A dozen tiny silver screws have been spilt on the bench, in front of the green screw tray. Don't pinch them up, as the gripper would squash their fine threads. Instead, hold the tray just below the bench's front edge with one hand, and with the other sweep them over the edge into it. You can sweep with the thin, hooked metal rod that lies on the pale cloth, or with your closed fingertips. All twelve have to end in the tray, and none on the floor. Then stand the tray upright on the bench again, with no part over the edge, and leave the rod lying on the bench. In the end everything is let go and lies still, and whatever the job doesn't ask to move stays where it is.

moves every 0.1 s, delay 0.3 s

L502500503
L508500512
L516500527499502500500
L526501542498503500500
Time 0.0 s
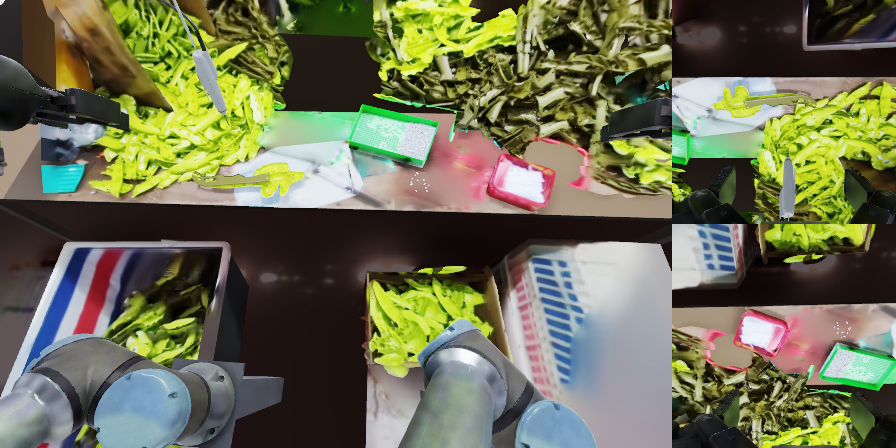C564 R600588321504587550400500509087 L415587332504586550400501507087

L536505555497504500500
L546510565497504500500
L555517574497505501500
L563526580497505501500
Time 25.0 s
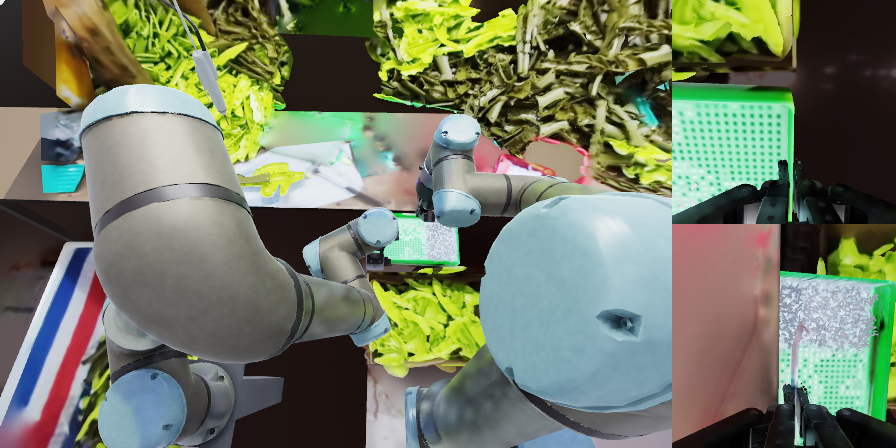C564 R554692347500600500495500400005 L525711339506594534400505505005

R500487510
R500486511
R500486511
R500489509
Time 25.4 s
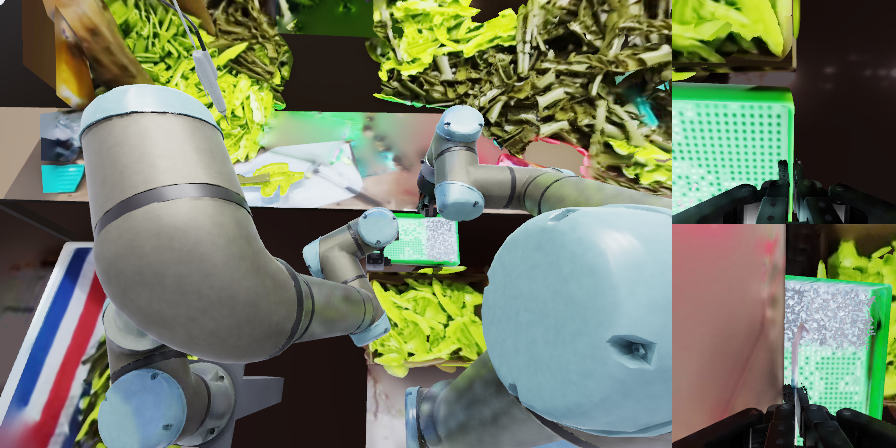C564 R555688348500600500495500400005 L525711339506594534400505505005

R500494505
R499498502
hold
hold
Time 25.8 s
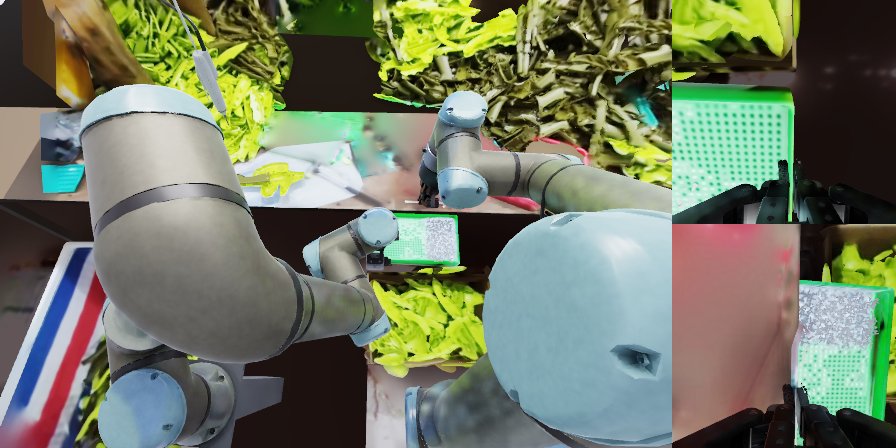C564 R555683352500600500495500400005 L525711339506594534400505505005

R500503505 L500500494
R500505511 L500500488
R500508515 L499500483
R500508515 L500498484
R501508515 L500498484
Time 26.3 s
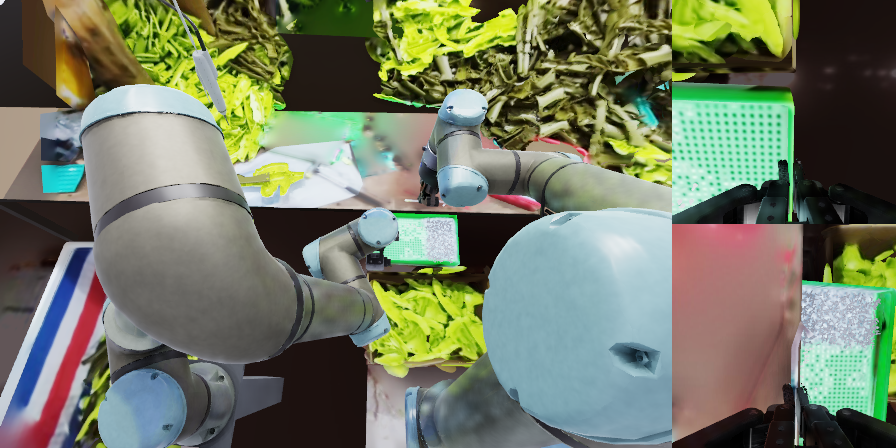C564 R555684353500600500495500400005 L525711338506594534400505505005

R501508515 L500498484
R500506512 L500499487
R500508510 L500493491
R500509510 L501487495
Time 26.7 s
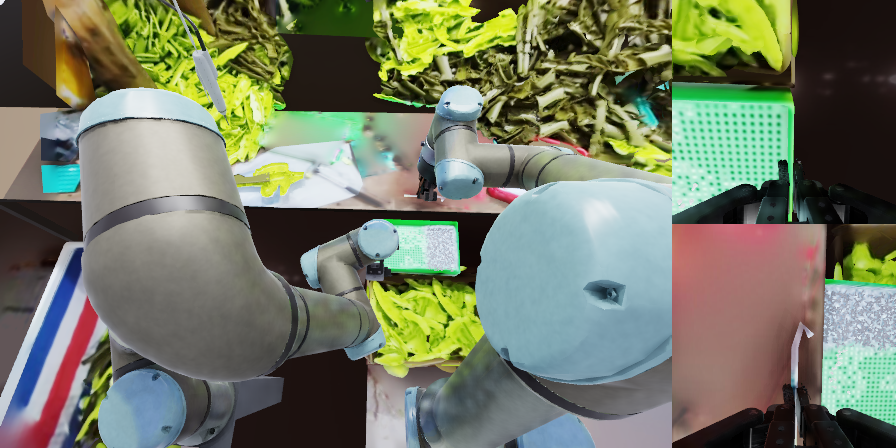C564 R555686358500600500496500400005 L524711332506594534400505505005

R500511512 L500483495
R500511512 L500483494
R500507509 L500489496
R500506506 L500488498
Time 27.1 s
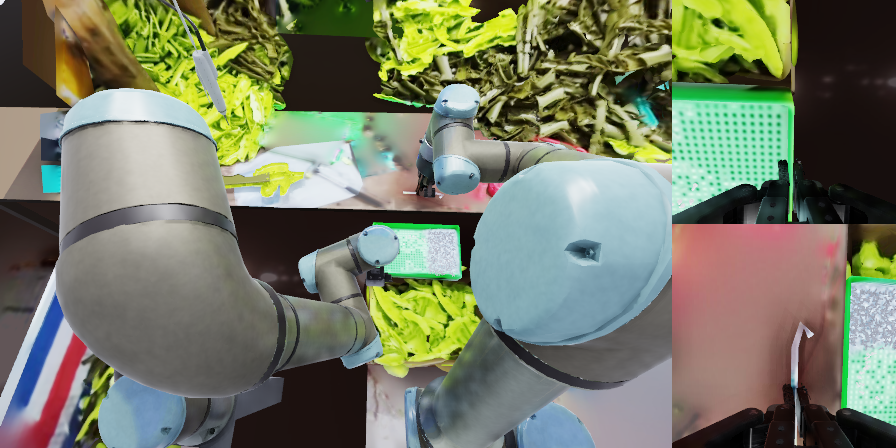C564 R556689362500600500496500400005 L524708328506594534400505505005

R500505504 L500487499
R500505502 L500488499
R500502501500500500514 L501488499
R499500500500500500511 L500487500
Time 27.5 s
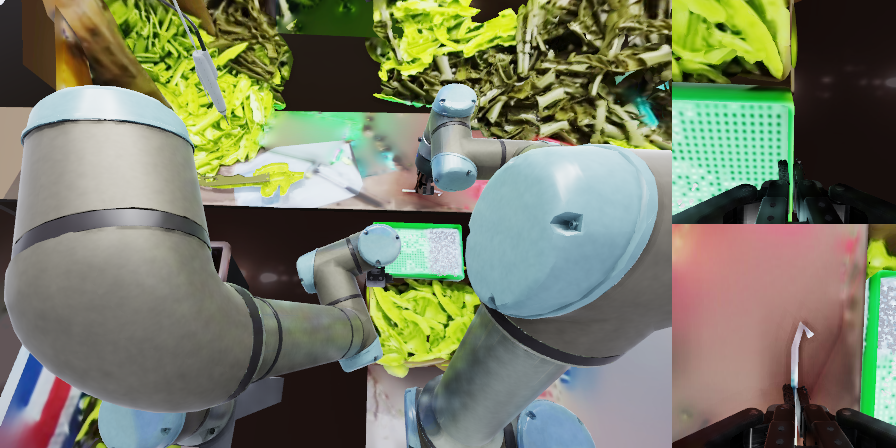C564 R556691365500600500496500400005 L524704327506594534400505505005

R499500500500500500511 L501482500
R499500500 L501482501
R500500500500501500510 L501481501
R500500500500500500510 L501482501
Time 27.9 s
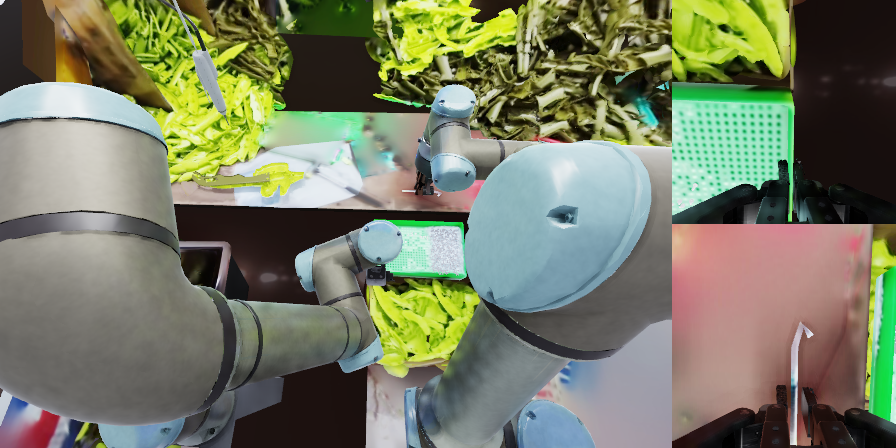C564 R556692365500600500496500400015 L524700327506594534400504505005

R500500500500500500510 L501487500
R500495501500500500518 L501488500
R500489502500500500517 L500486500
R500484502500500500517 L501482501
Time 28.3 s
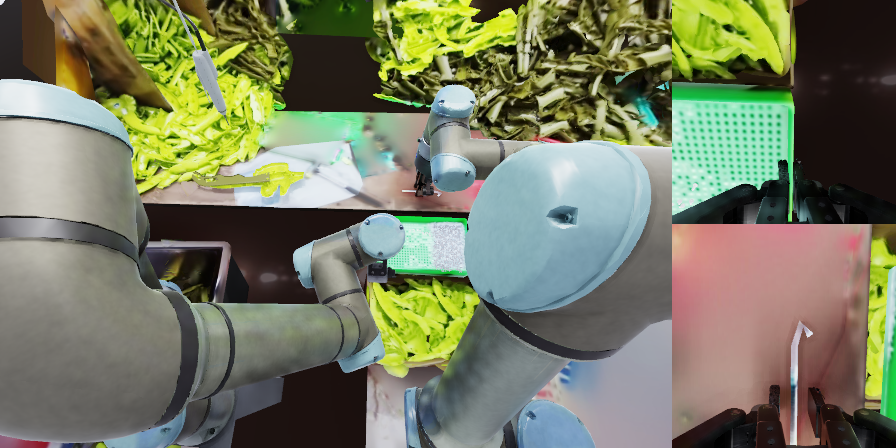C564 R556692365500600500495500400026 L524694327506594534400505505005

R500483502500500500505 L501482501
R500488501 L501487501
R500488501500500500517 L500487500
R500487501500500500517 L501486500
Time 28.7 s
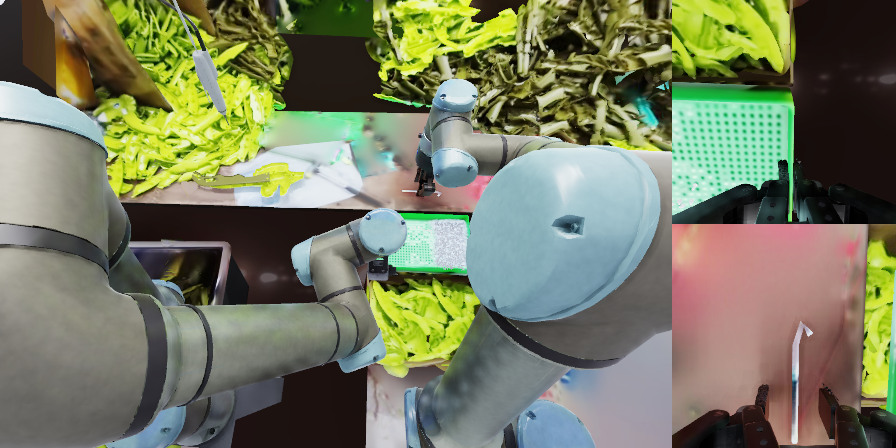C564 R556689366500600500495500400043 L524689327506594534400505505005

R500483502500500500517 L501481500
R500484502 L501481501
R500489502 L501487501
R500494501 L501493501
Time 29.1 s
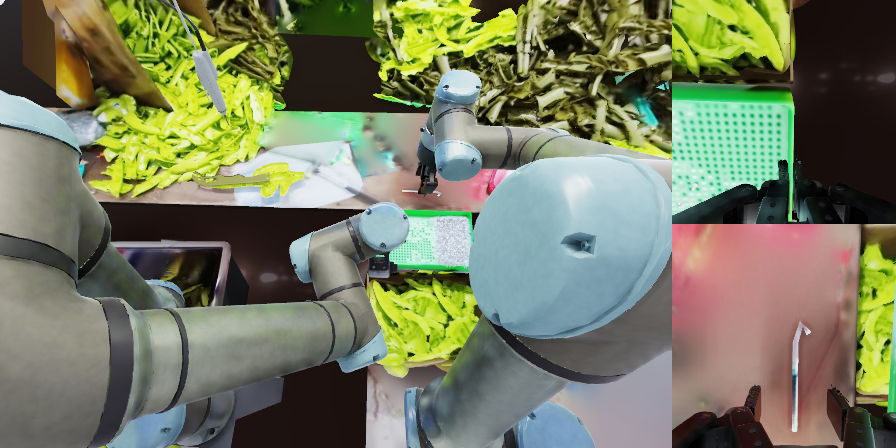C564 R556684366500600500495500400058 L524685327506594534400504505005

hold
hold
hold
hold
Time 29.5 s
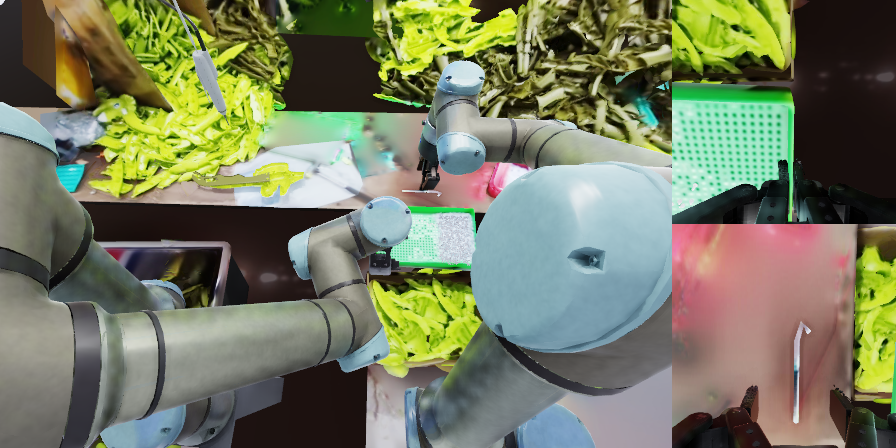C564 R556681367500600500495500400060 L524681327506594534400505505005

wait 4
R504494500501502500500
R516477500502509501500
R534452499505520503500
R552429494507530506500
R564410487510538508500
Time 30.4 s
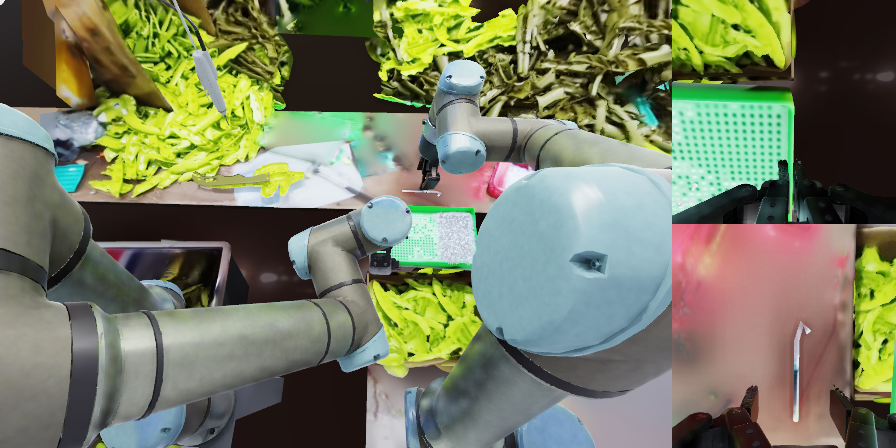C564 R556679367500600500494500400060 L524680327506594534400505505005

R570399474511544510500
R570392461512548510500
R564392448513549511500
R553397440514549511500
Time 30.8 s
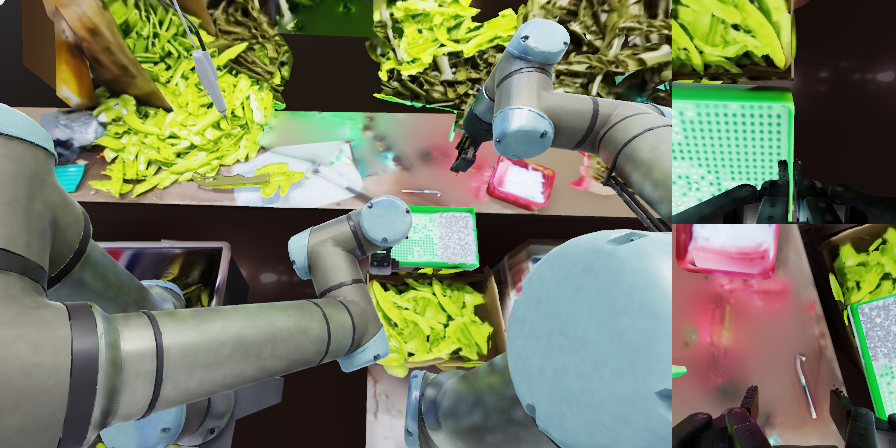C564 R575653364494599511457508410060 L524680327506594534400505505005

R540406435514548512500
R525420435513544511500
R514434440512539510500
R505449450511532508500
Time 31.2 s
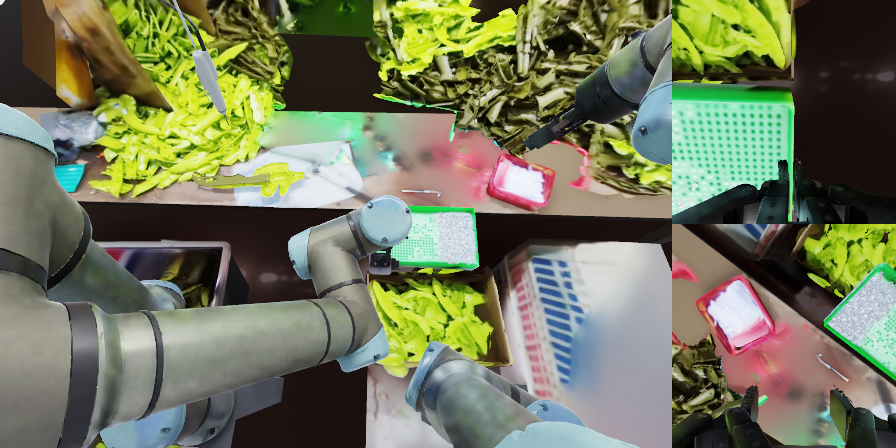C564 R596614345494595532412510453060 L524680327506594534400505505005

R500465463509525506500
R498481477506515504500
R499493490503507502500
R500499497
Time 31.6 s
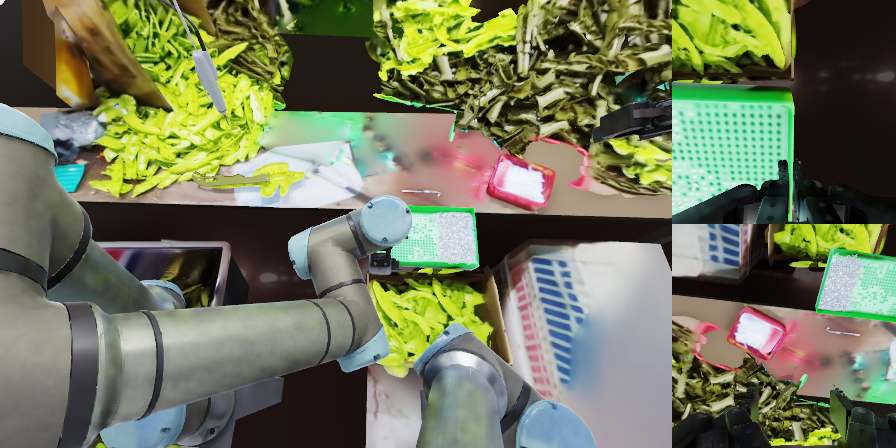C564 R601591325502588547400503499060 L524680327506594534400505505005

hold
hold
hold
hold
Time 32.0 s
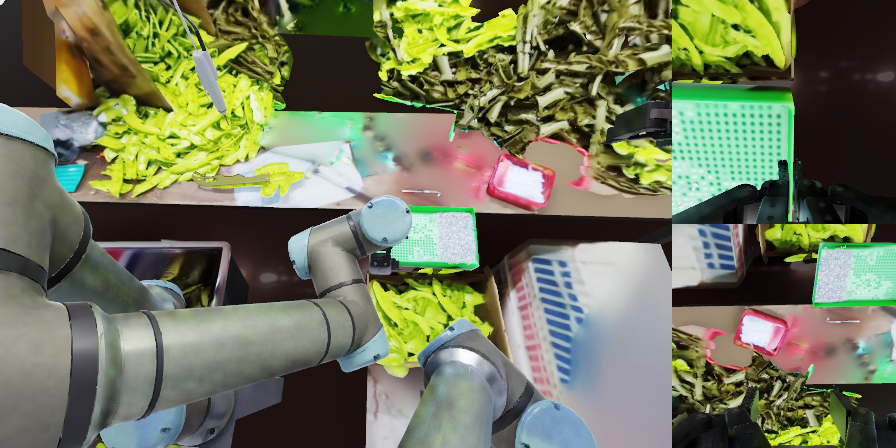C564 R600587321505586550400500508060 L524680327506594534400505505005

hold
L502500507
L506499527
L510498558499499500495
L508499588
L500502612
L486505625
L472508629
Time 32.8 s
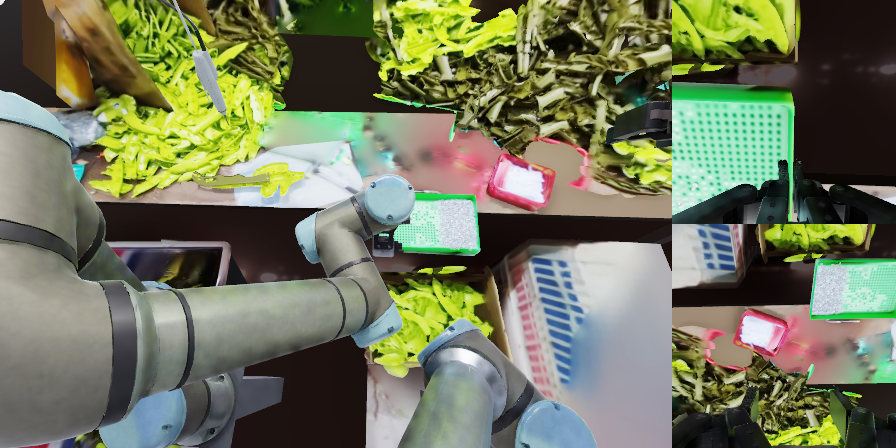C564 R600587321504586550400500509060 L526679340506594534400505505005

L462510617
L461510594500501500495
L470509561
L485506526
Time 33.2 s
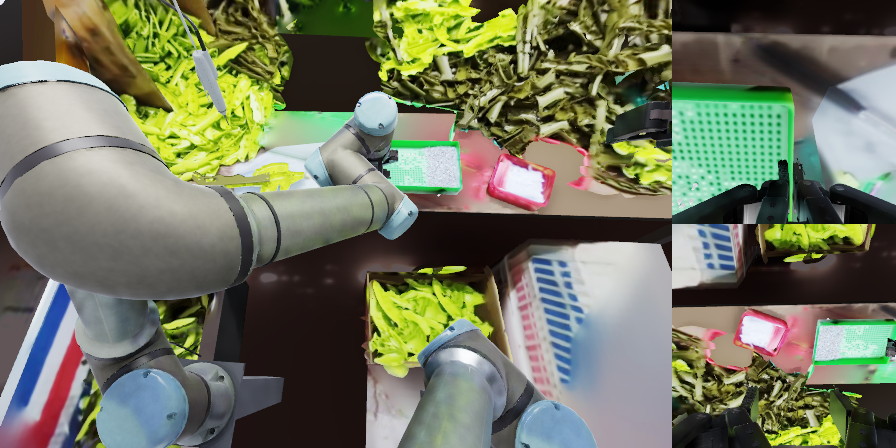C564 R600587321504586550400500509060 L521680384506594534400505504005

L497504506
L501502499
L501502499
L501502499
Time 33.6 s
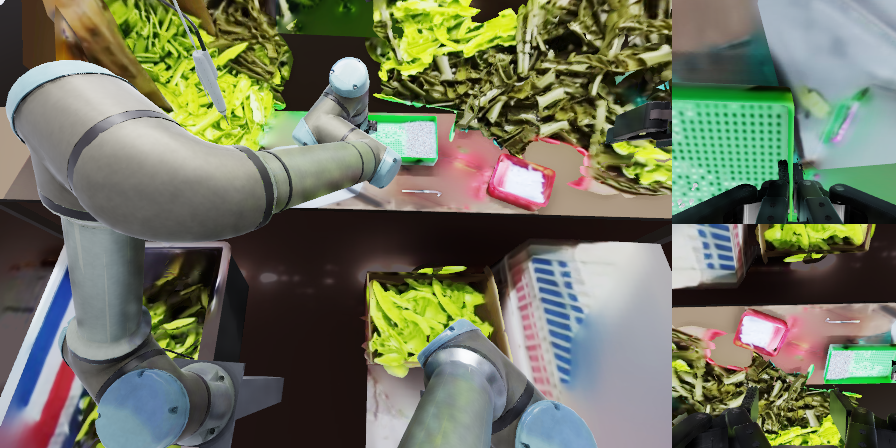C564 R600587321504586550400500509060 L512682405506594534400505505005

L501502499
L501502499
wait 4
L500506500
L500511500
L499511500
L499508499
L499507500
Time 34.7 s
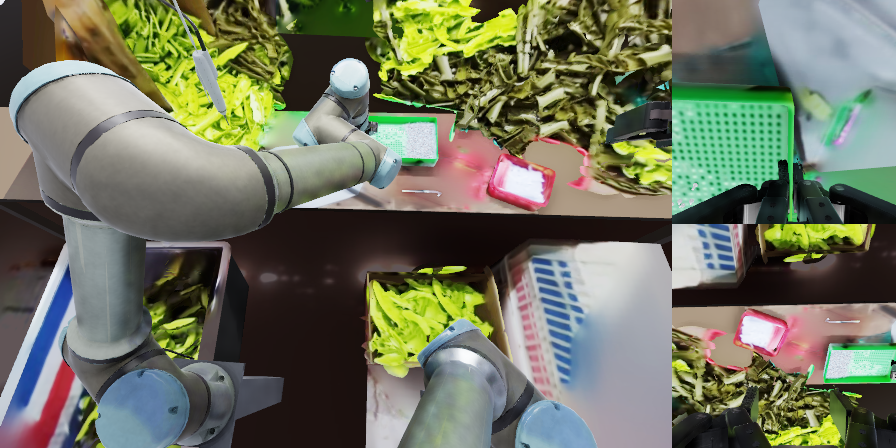C564 R600587321504586550400500509060 L512684405507594534400505505005

L499507500
L500506500
L500503500500500500520
L499502500500500500520
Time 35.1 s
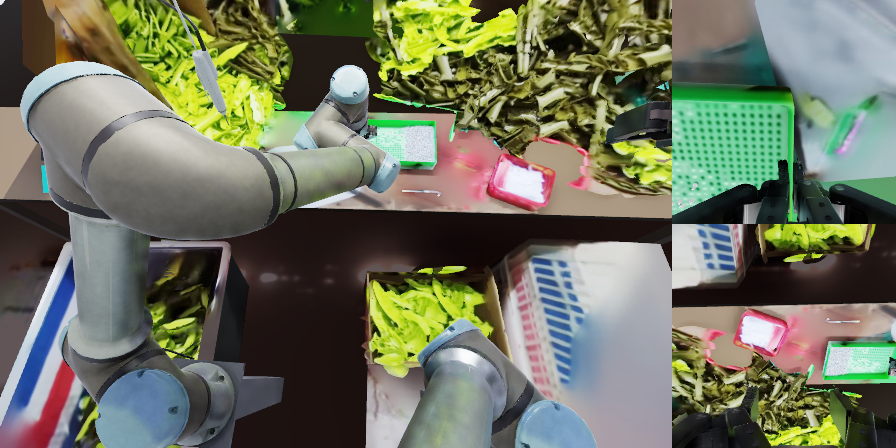C564 R600587321504586550400500509060 L512687405507594534400505505005

L499501499500500500520
L499501499500500500509
hold
hold
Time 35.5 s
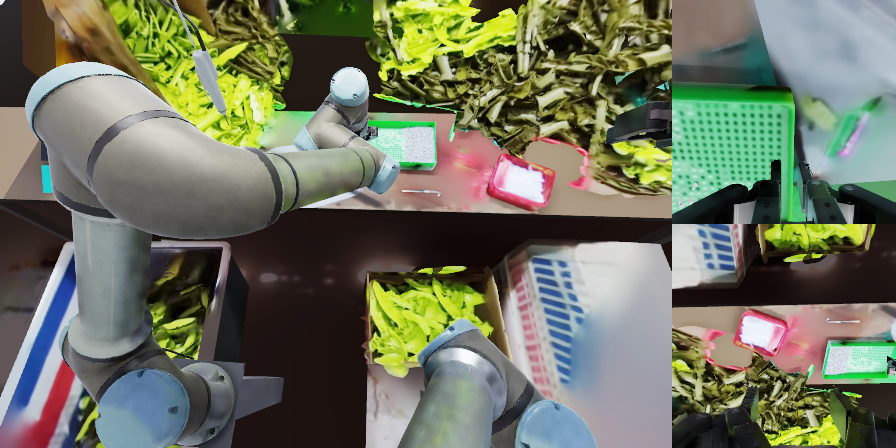C564 R600587321504586550400500509060 L513688405507594534400505505020

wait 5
L500494500500500500535
L500488500500500500535
L500482501500500500533
L501481501500500500521
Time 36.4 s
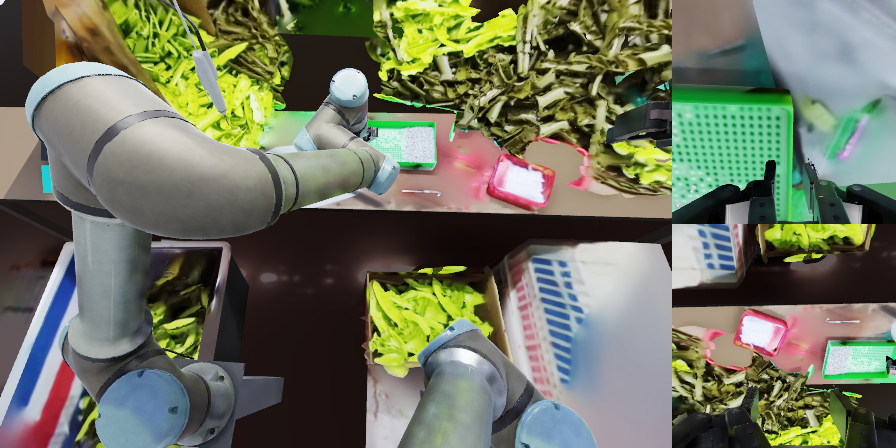C564 R600587321504586550400500509060 L512688405507594534400505505026

L501481501500500500508
L500482501
L501484501
L501490501
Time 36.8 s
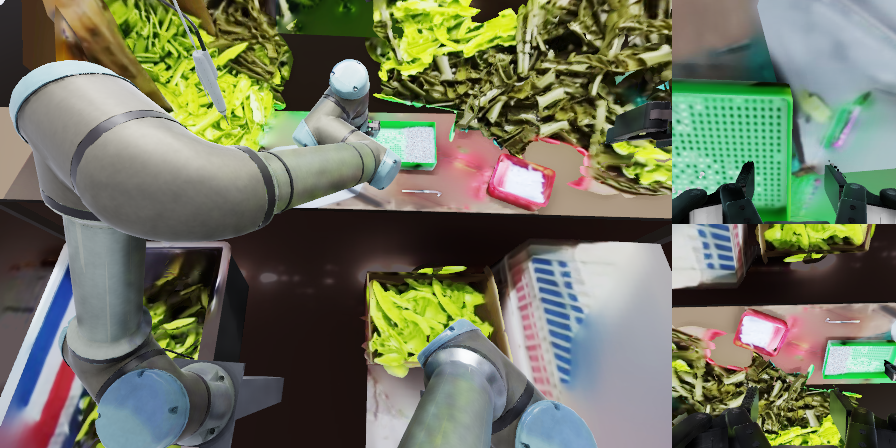C564 R600587321504586550400500509060 L512683404506594533400505505060

L501496501
hold
hold
hold
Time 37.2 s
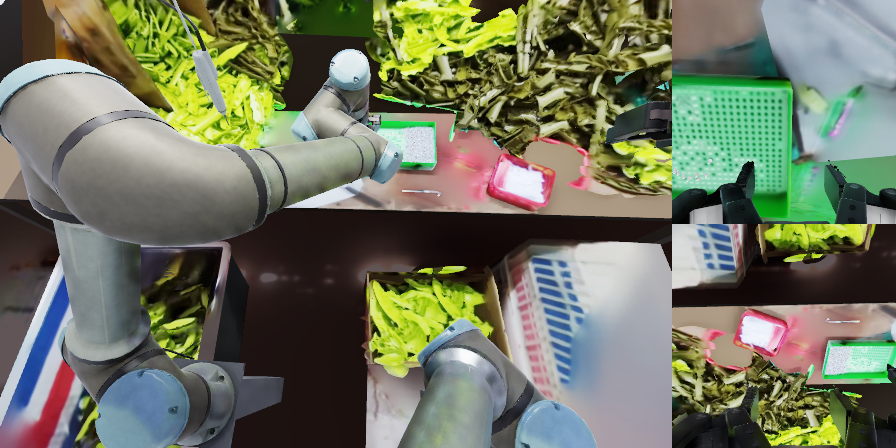C564 R600587321504586550400500509060 L512678404506594533400505505060

hold
L497495500
L488481499501500499500
L475460497
L461439493502500500500
L448423487502500500500
L436412480503500500500
L425405471504500500500
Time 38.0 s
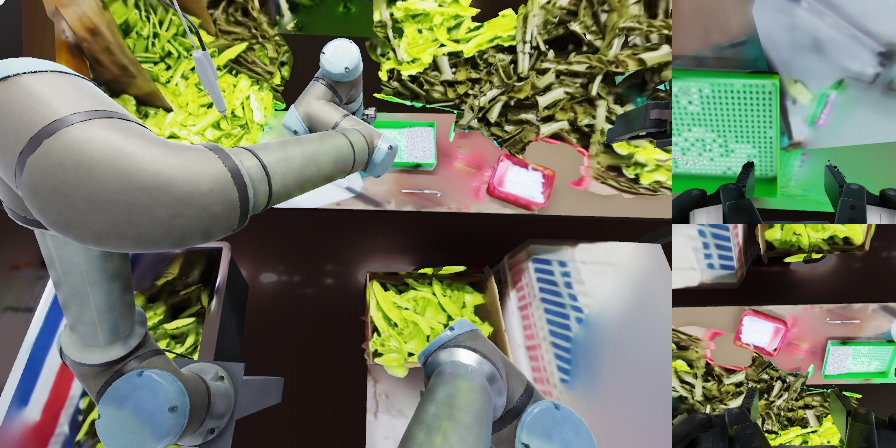C564 R600587321504586550400500509060 L507669404507594535400506505060

L418403460504501500500
L412406448504501501500
L409412438504500501500
L410420429505500501500
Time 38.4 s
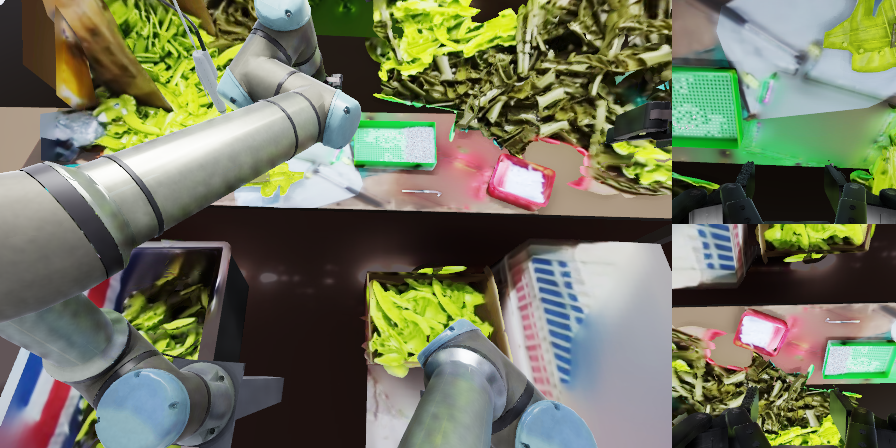C564 R600587321504586550400500509060 L484637397507592538400506505060

L413431423505500501500
L419443419505501501500
L427456420504500501500
L436468423504500501500
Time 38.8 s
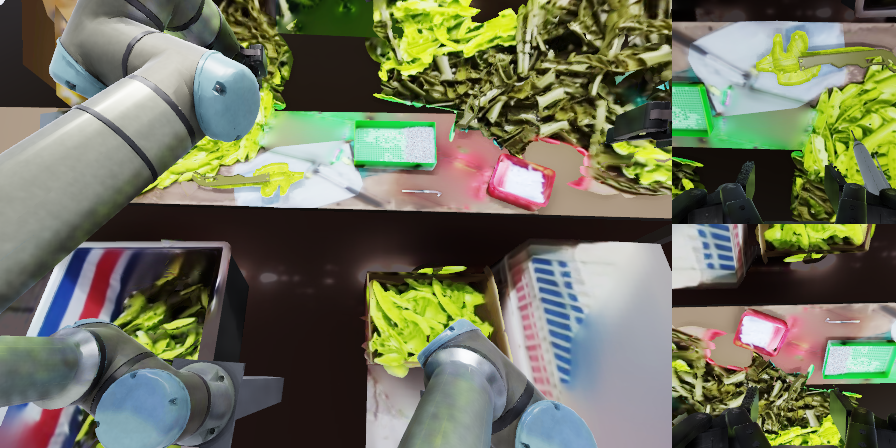C564 R600587321504586550400500509060 L452606375507590543400504506060

L448478431503500502500
L459486441502500502500
L470492456
L481497473501500501500
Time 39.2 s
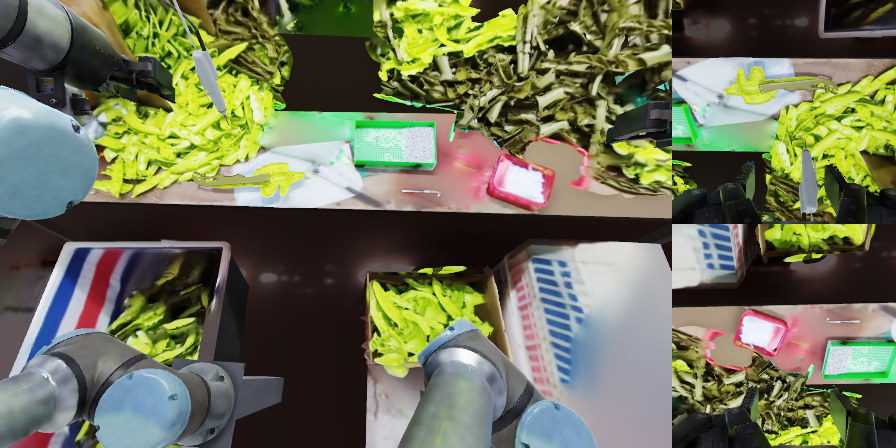C564 R600587321504586550400500509060 L426590347506587548400503507060

L492500488
L498501497
hold
hold
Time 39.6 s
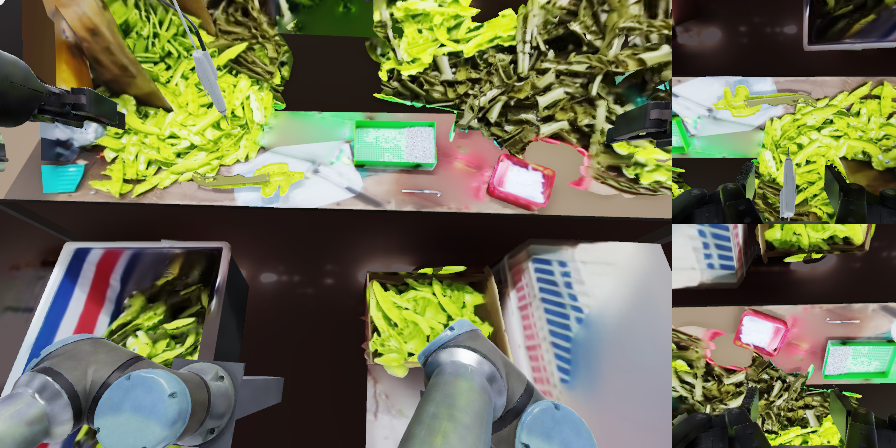C564 R600587321504586550400500509060 L415587332504586550400501507060

hold
hold
hold
hold
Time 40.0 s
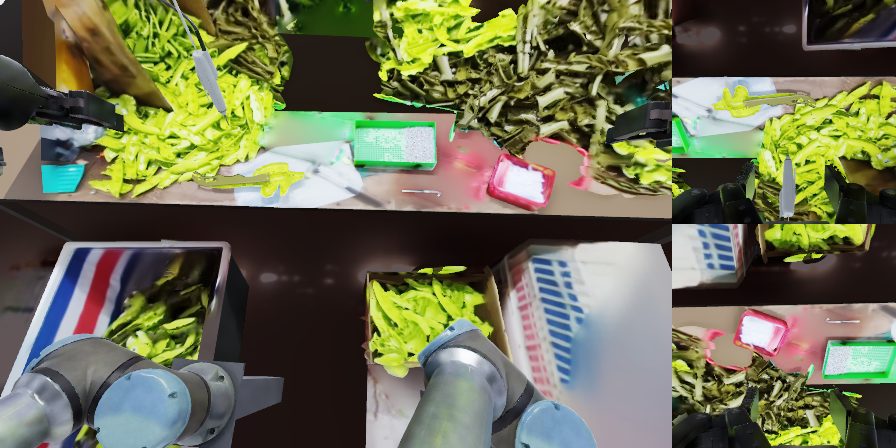C564 R600587321504586550400500509060 L415587332504586550400501507060

hold
hold
hold
hold
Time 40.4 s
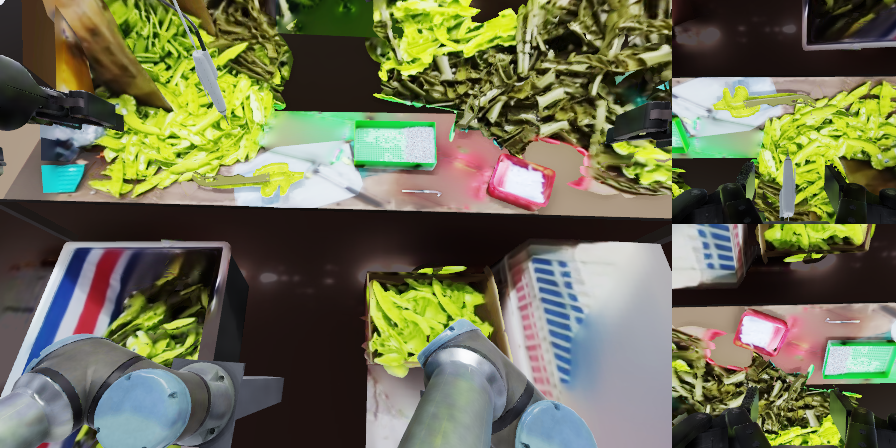C564 R600587321504586550400500509060 L415587332504586550400501507060

hold
hold
hold
hold
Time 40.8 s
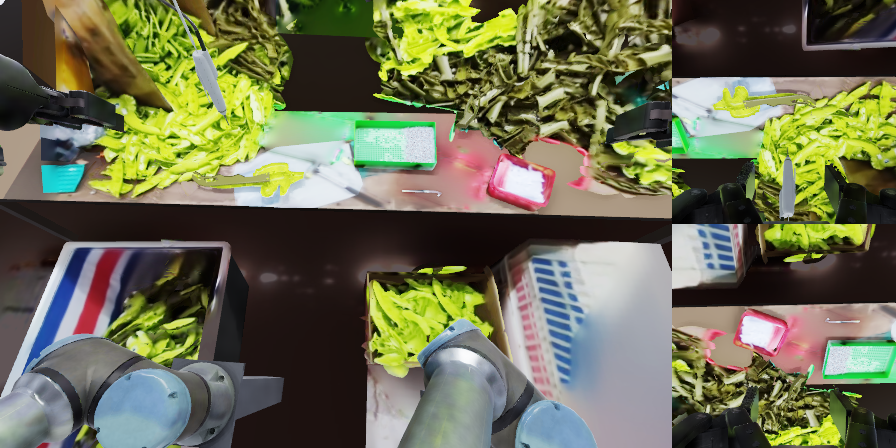C564 R600587321504586550400500509060 L415587332504586550400501507060

done
